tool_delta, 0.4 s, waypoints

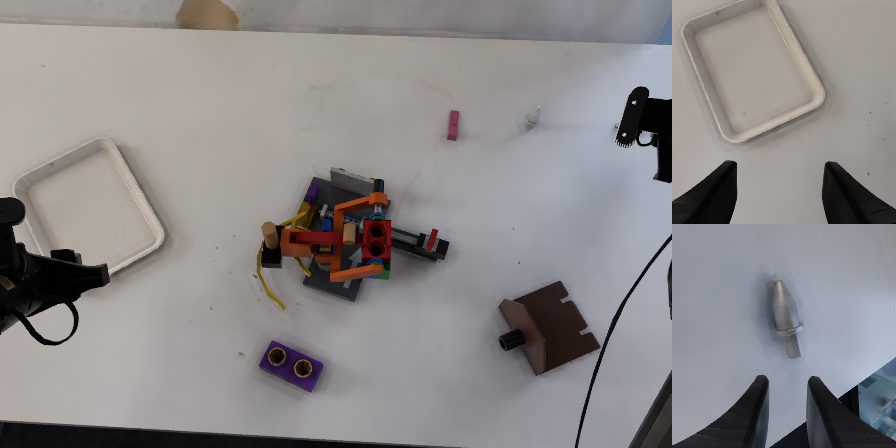R 493 807 543, 14 84 53, 26 -54 80, 20. L -329 631 249, -7 82 56, 99 1 11, 47. Camera 873, -2 90 43, 100 2 0

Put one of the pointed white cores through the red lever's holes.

R499503517498496480501 L504498496501504501499
